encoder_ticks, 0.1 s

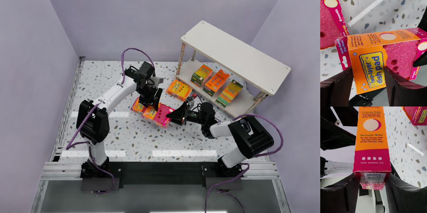R joints 27 92 22 58 -45 80, 240 -30 145, 32 94 -14, -2 -14 -99, 39. L joints -31 107 94 -62 22 -6, 289 54 157, 1 -45 -89, -48 -79 40, 53. Camera -139 44 962, 47 -3 -88, -1 -100 3
2350,3093,2298,2712,1541,2960,39,1698,3267,3120,1344,2304,1985,53

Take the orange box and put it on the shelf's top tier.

2347,3090,2297,2712,1539,2955,34,1698,3267,3120,1344,2304,1985,52
